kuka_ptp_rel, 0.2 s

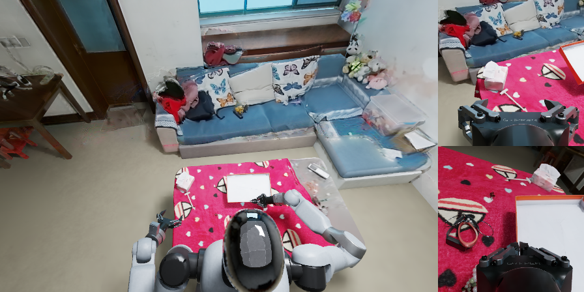R joints -41 41 -22 84 8 14 -46, 447 -109 81, 19 79 -59, 94 4 35, 3. L joints 128 -71 -75 -135 -28 30 30, 308 351 237, 80 -20 -57, -26 -97 -2, 102. Camera -107 60 1356, 63 3 -78, 3 -100 -2

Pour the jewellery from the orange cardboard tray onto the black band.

R: PTP_REL {A1 1.24, A2 4.74, A3 1.66, A4 -7.00, A5 3.82, A6 -2.67, A7 -6.80}
R: GRIP(0.0)
